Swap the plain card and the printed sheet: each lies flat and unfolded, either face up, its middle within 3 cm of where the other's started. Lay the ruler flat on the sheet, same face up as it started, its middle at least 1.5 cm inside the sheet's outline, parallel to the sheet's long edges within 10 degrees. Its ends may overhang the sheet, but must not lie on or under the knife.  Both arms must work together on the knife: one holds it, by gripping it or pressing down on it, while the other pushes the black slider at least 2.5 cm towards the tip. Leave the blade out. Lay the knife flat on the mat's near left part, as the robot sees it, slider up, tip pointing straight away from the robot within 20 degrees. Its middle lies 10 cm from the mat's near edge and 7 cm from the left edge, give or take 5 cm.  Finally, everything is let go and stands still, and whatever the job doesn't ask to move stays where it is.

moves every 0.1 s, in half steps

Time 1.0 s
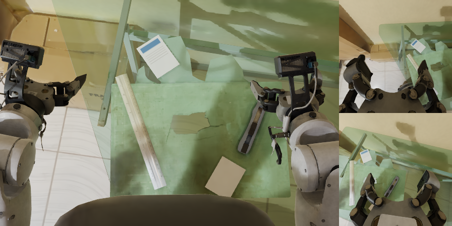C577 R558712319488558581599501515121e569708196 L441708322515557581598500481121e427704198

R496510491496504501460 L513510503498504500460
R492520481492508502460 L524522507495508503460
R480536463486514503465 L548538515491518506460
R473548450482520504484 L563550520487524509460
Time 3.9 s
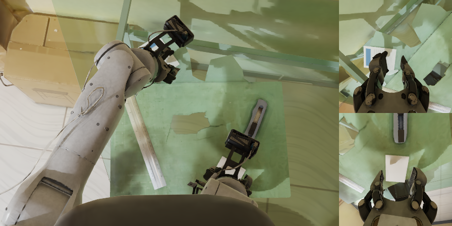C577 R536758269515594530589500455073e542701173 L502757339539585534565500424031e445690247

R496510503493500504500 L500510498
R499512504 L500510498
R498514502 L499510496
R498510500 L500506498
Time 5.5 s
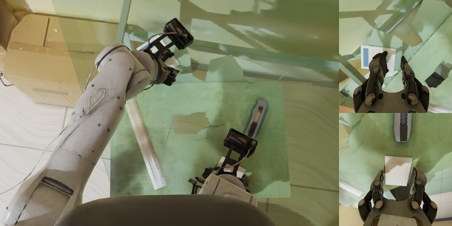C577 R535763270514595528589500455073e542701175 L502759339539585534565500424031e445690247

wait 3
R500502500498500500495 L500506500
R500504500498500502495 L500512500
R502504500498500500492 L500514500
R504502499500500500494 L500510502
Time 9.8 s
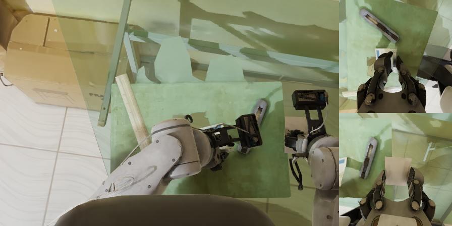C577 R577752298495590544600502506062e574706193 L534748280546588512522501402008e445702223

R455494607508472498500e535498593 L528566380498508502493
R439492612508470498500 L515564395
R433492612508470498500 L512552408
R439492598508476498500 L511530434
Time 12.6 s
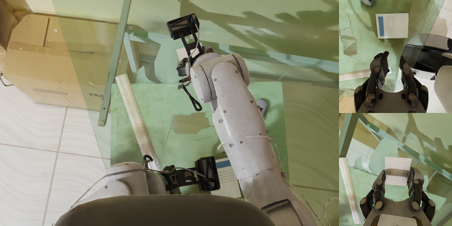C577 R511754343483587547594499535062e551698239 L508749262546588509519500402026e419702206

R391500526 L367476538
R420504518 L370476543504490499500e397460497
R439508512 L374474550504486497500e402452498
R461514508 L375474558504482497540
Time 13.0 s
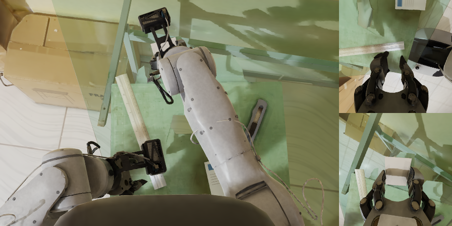C577 R497756346482587547593500536062e542692246 L482745271547587513526500403032e400694204

R468516504 L377474566504478497540
R476520505 L380472570503476495540
R480520504 L380474574505474495540
R488510500500500500514e502492510 L381474576505472495540
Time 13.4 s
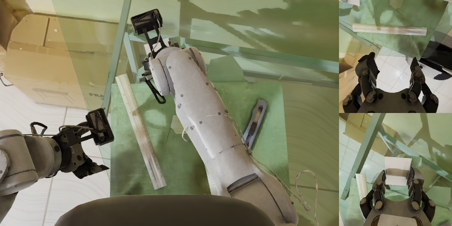C577 R493760347482587546593500536064e539689248 L458739285548585523542501409093e389686202

R494502499500500500511e509498506 L382474573503472495536
R503500504502500498506 L382474573503472495520
L384474573503472493508
R500484500 L400478561503476495500
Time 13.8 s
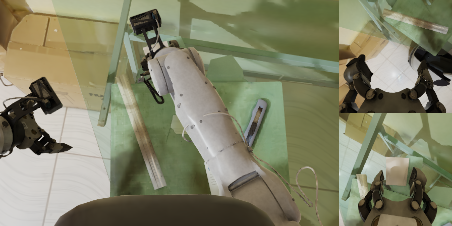C577 R493760347483587547593500536072e540688249 L438735297546582532557500418120e384682202

R498470498 L415478554504480497500
R500466500 L443482538504488497500
R502472498 L461486528504492497500
R502486500 L483490516e489488506
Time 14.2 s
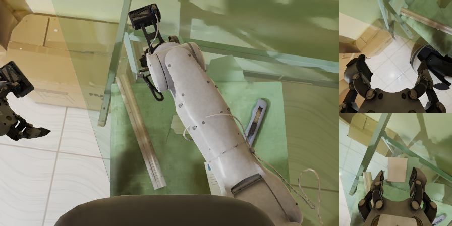C577 R493753347482587547593500536072e541689249 L424732305544581538566500425120e382680204

Re511500504 L495494507e491490504
Re511500504 L500498502
R504500501 L502498502
L502498502
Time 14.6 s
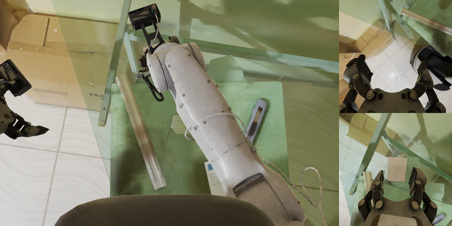C577 R493753347483587547593499536072e542689249 L424732306544581539566500425120e381678204

L502496502
L502496502
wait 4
R495500487498498500472
R492500471498498498472
R485500446495498497483
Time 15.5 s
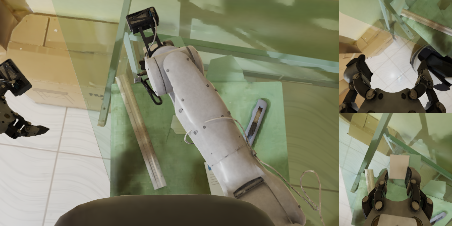C577 R491753343483587545593499536046e543692247 L424732306545581539566500425120e381678204

R479498427493496497500
R470496404491494496500
R467496390489494494500
R463502387489494496500
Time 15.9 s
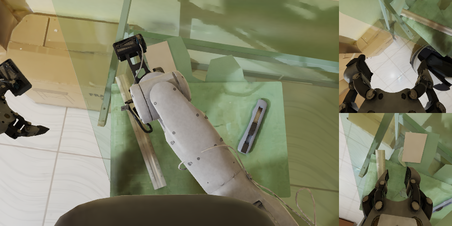C577 R486752323485591538592499539045e544698238 L424732306545581539566500425120e381678204

R465508391491496498500
R471520408493496497500e512522461
R476530425e514518467
R488526451
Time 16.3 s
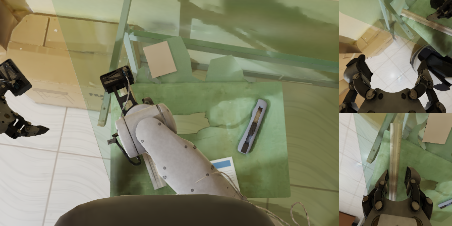C577 R480755306485593535591499541045e545702230 L424732306545581539566500425120e381678204

R493520465
R497510486
R499504496
hold
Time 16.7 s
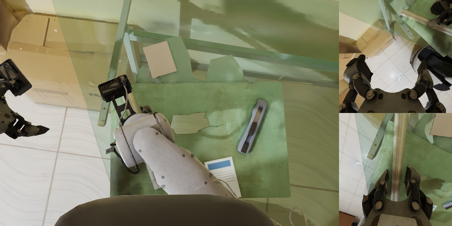C577 R479757303485593534591499541045e545703227 L424732306545581539566500425120e381678204

hold
R500514502
R499528504
R498530498
R498522498
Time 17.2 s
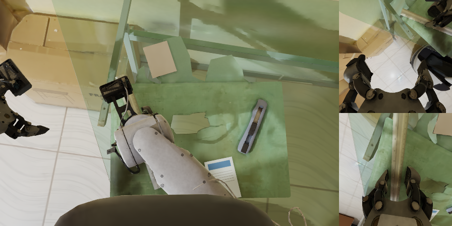C577 R480761304486593535591499541045e545703227 L424732306545581539566500425120e381678204

R498510498500500500460
R498502498500500500460
R500500498500500500468
R500500498500500500470
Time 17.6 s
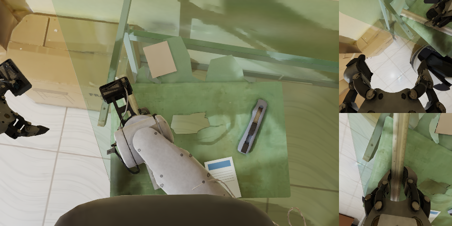C577 R479762304485593535591499541030e545703227 L424732306545581539566500425120e381678204

R500502498500500500470
R500500500500500500470
hold
R505486497
R513472491
R531462483
R548458474500502500490
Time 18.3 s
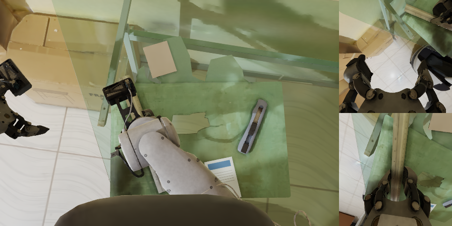C577 R482757302485593535591499541030e548704226 L424732306545581539566500425120e381678204

R577474458500506500490
R595488446500508500490
R613502434500510498490
R618500431500510500490
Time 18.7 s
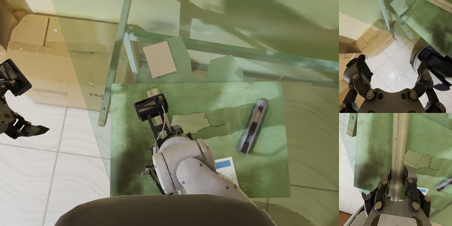C577 R499753292487592536593499537030e562708215 L424732306545581539566500425120e381678204

R622500426500510498490
R620500428500510498490
R601502436500508500490
R587504447500506498490
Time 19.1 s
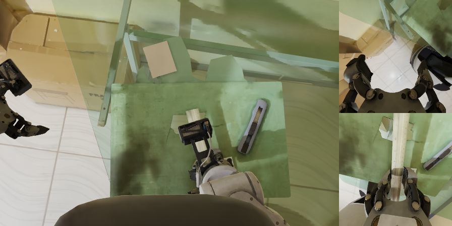C577 R523753277489592537595499530030e582704197 L424732306545581539566500425120e381678204

R558512464e556474464
R537518480500504498490e539480482
R524522489
R514526491
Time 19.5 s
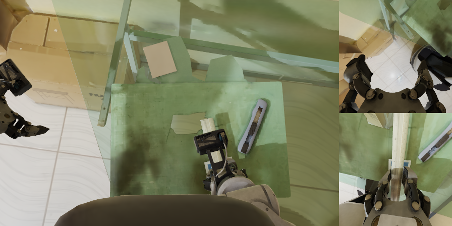C577 R530756273490592537596499528030e589701192 L424732306545581539566500425120e381678204

R511528494
R507528496
R506516499498500500514
R504506499498500500511
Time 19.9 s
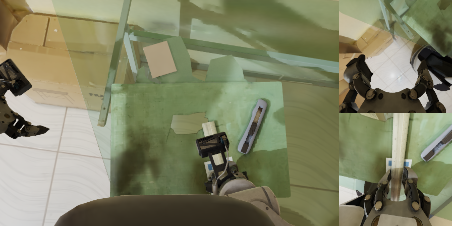C577 R531761272490593536596499528031e590700191 L424732306545581539566500425120e381678204

R502500502500500500509
hold
hold
hold
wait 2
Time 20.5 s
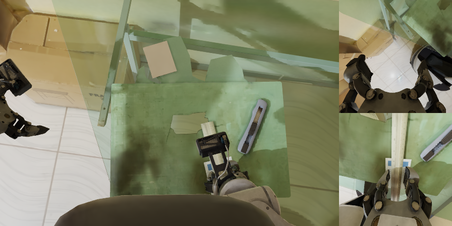C577 R531761272490593536596499528039e590700191 L424732306545581539566500425120e381678204

R500484502
R502466502500502500500
R509458514504518501512
R517460525509532504512
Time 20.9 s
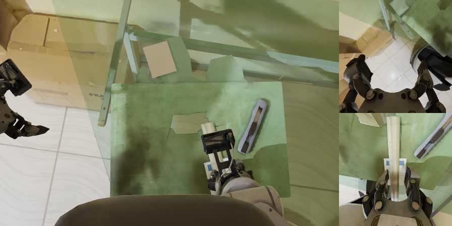C577 R533756273493593537597499522044e590700191 L424732306545581539566500425120e381678204

R523468532509548506507
R530476537510560508500
R529478541512562510500
R533482540510562508500e408526480
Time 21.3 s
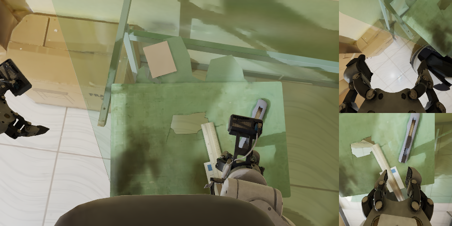C577 R540750281506589545598503482051e583703190 L424732306545581539566500425120e381678204

R533502542506544507500e409522484
R529522541504528507500
R527526533501514504500
R522522526e455506499
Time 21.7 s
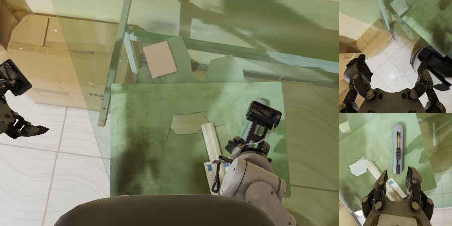C577 R548753290514588546592506461051e570706189 L424732306545581539566500425120e381678204

R511510516e458506494
R498504502
R496500501
hold
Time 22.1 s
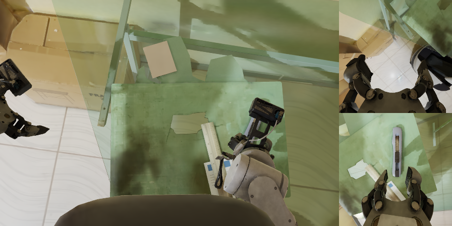C577 R549754291513588546592507460051e566707188 L424732306545581539566500425120e381678204

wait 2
R498518500
R498536500
R497538496e460500484
R497530496e454500485
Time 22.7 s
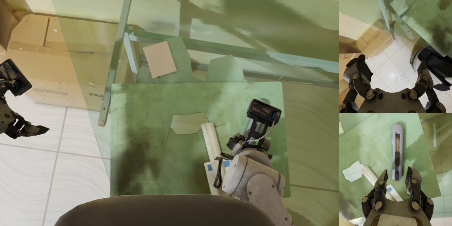C577 R548759291514588546592506461051e562707187 L424732306545581539566500425120e381678204

R495518495498502502460
R499508496500502500460
R500502498500502500462
R500502498500500500471
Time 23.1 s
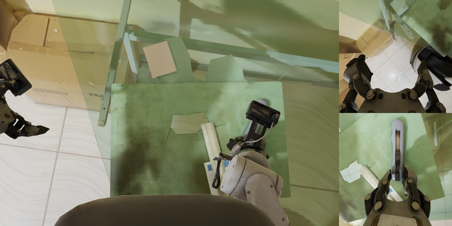C577 R548761291514588546591507460030e559707186 L424732306545581539566500425120e381678204

R500500498500500500471
R500500498500500500471
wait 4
R494486499 L510506500500504500500
R487472497 L520512498500506500500
R466460495502492500490 L538520496498512500500
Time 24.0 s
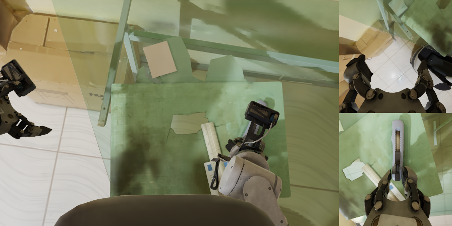C577 R546757290514588546592506461030e559707185 L427733306545581537563500423120e382679205

R447458492502486500490e470498492 L552526495498516500500
R419474484500474502490e464496485 L571534496498522502500
R393492477499466504490 L582542493496526503500e519516541
R378502472500458502490 L594546493496528501500e522516549
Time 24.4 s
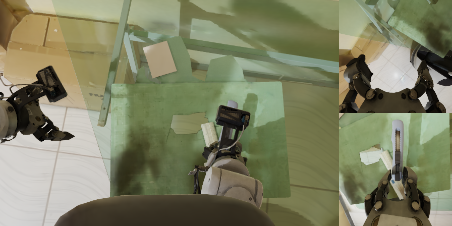C577 R529753286504588548598507480030e555706183 L441740304549583528550500413120e387683212

R369504470500454500490 L596548492496530503500
R371504469500454500490 L600548492496532501500
R374502473500456500490 L599546494496532501500
R394502479502466500490e473500510 L595544495498526500500e536512556
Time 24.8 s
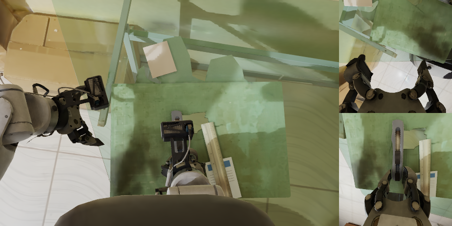C577 R506755280490588547599506509030e554706184 L457749303552584516532498405120e394688221

R443500491502482500490e490502510 L556522497500514500500e514498536
R453502491500486502490 L549524492498516502500
R460508492500486500490 L558526494498514502500
R474506493500492500490e505504513 L548514494498508500500e515500525
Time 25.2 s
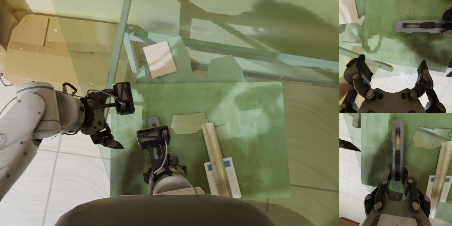C577 R494756277484588545597507521030e552707186 L471755302553584509521498402120e400690228

R479506498502496500490 L538512494498506500500e507494525
R488504500e511504512 L520510496e505496515
R485510495 L535510493500506500500
R492506500e511504512 L524506497e508500511
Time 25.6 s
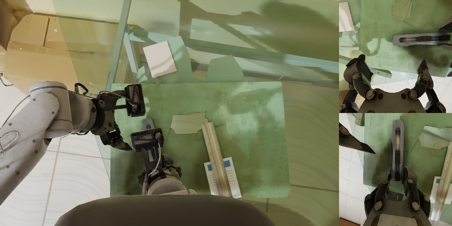C577 R491758276484588545597506522030e553707188 L477757301553585508518498402120e401689231

R487510495500496500490 L537506492
R492506500e513504512 L522506496e508500511
R491512496 L533506491
R489516496 L541508492500502500500
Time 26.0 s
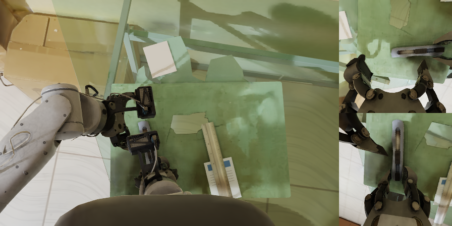C577 R490760275483588545597506524030e554708189 L482758300553585508517498402120e403689233

R491512496 L543508491
R494502499 L531504494e508496517
R498502498 L514502497e497492515
hold
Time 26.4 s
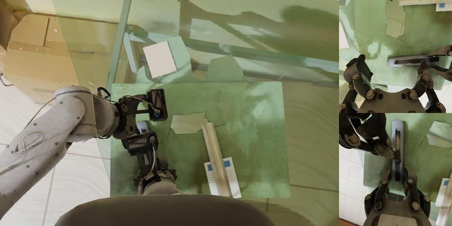C577 R489761275483588545597506524030e554708189 L488758299553584507517498401120e405690235

hold
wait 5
L500512500
L502522500
L504522497
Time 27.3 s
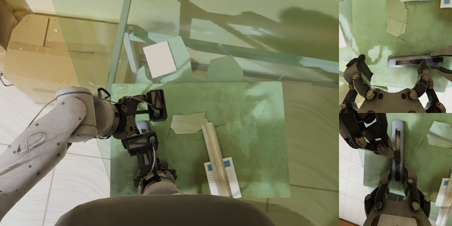C577 R489761275483588545597506524030e554708189 L488761299553585507517498401120e406690235

L503518495
L501512496e497494507
L499510494e497494507
L497510495
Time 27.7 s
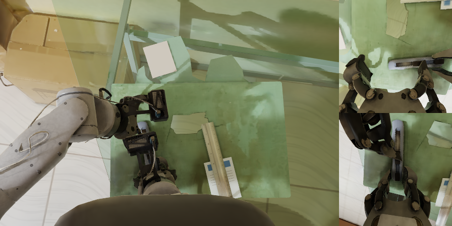C577 R489761275483588545597506524030e554708189 L488761300554584507516498401121e406689236

L496510493
L496510493
L497510495
L497510495
L496510493
L495512495
L495512497
L490512512
L487512527
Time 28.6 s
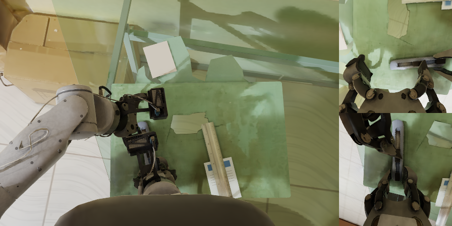C577 R489761275483588545597506524030e554708189 L488762302555584507516498401121e406688238

L485512536
L483512538e509482535
L485512528e504482530
L489512515
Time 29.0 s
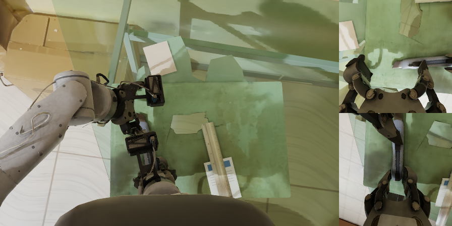C577 R489761275483588545597506524030e554708189 L487762308555583507516498401121e407686243

L478500502
L465488497
L461480498
L471474500e466476503
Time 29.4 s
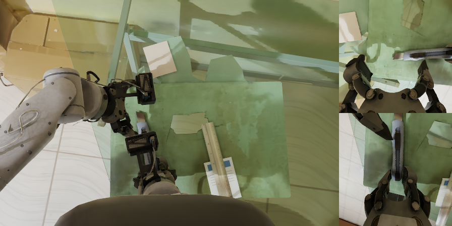C577 R489761275483588545597506524030e554708189 L481760309553585507517498401121e404684242

L484486499e479480506
L492496502
hold
hold
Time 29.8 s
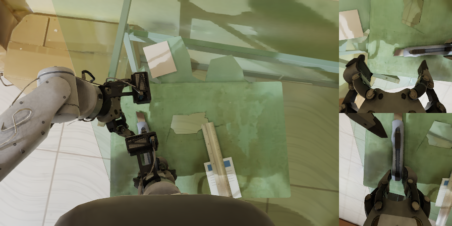C577 R489761275483588545597506524030e554708189 L479758309553585507517498401121e401682243

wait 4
R498502498500500500514 L492490502500496500500
R498502498500500500513 L484482501500494498500
R498502498500500500510e508502509 L484488501e483492495
R500480500 L470478504502490500500
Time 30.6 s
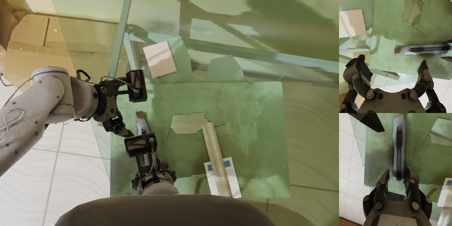C577 R488761274483588545597507524041e554708190 L477755309554584509520498402121e398680241

R505462503 L458460506504484497500
R515440513 L437442509503478495500
R526428519504500501500 L426434509503474493500
R557430541508498500540 L420430510505472495500
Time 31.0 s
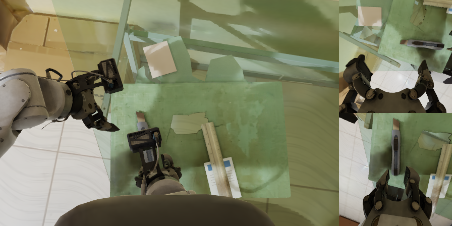C577 R491751275483588545597506524041e556708191 L467744311555582518534499406121e388675236

R584438552510498498540 L422432508505472495500
R607442566511498496540e546500515 L436442505503478495500
R612442567511498496540e548498517 L448452505504482497500
R600450559510500498535 L464468503502488498500
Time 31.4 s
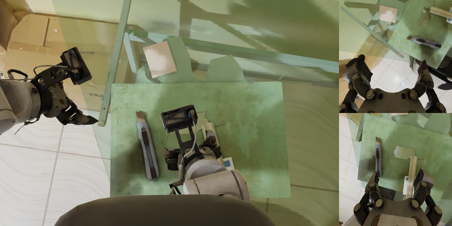C577 R512738288482585550596503529107e566708195 L453731312553579530550500413121e378667228

R586456552509500496520 L474480503502492498500
R563468536507500496506 L488490502
R542478526 L494496499
R519490512
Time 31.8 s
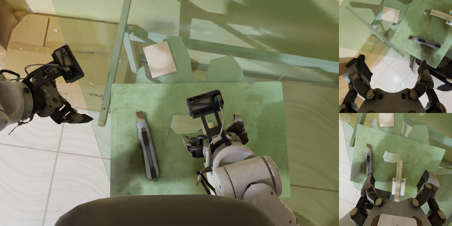C577 R522733294483583553596501529119e571707198 L451729313553578532552500415121e376665226

R507494507
R502496502
hold
hold
